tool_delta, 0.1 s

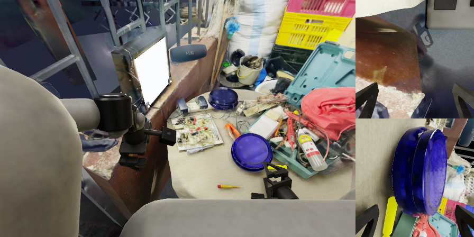R 335 639 310, -16 31 94, -24 -93 27, 89. L -117 461 282, 0 100 -2, -1 -2 -100, 89. Base. Camera 697, -1 73 68, 100 1 0

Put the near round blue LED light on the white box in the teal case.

R503497510499500501500 B500500499
